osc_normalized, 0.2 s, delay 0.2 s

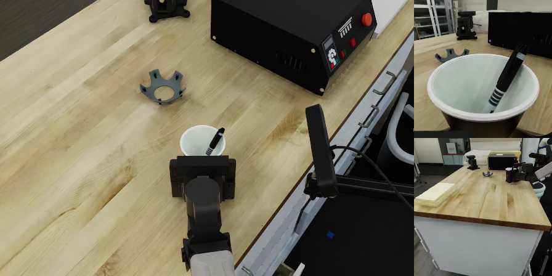R 579 -258 13, 86 -49 -16, -50 -87 1, 74. Camera 134 4 786, 53 -32 -79, -51 -86 1

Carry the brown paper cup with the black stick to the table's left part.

[-0.002, 0.001, -0.003, 0.000, 0.000, 0.000, -1.00]
